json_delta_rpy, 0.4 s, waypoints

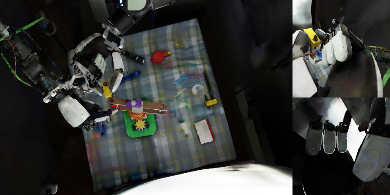R 462 -116 149, 0 100 2, -99 0 12, 45, tips 38 110 73, 40 39 80, 22 77 8, 37 76 -6, 51 75 -20. L 462 -110 285, 86 5 -50, 5 -100 -1, 14, tips 45 -88 66, 42 -46 68, 27 -70 9, 41 -69 -5, 55 -66 -17. Camera 666 -52 1104, -19 5 -98, 23 97 0

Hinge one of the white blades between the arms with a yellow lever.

{"right": {"position": {"x": -0.2, "y": 0.2, "z": -0.4}, "rotation": {"roll": -0.4, "pitch": 0.1, "yaw": -0.4}, "grip": 0.30, "thumb": {"thumb_x": -0.1, "thumb_y": 0.9, "thumb_z": 0.1}, "index": {"index_x": 0.0, "index_y": -0.1, "index_z": 0.0}}, "left": {"position": {"x": 0.0, "y": 0.0, "z": -14.0}, "rotation": {"roll": 0.3, "pitch": -0.5, "yaw": -0.1}, "grip": 0.00, "thumb": {"thumb_x": 0.1, "thumb_y": -0.2, "thumb_z": 0.0}, "index": {"index_x": 0.0, "index_y": 0.9, "index_z": 0.3}}}
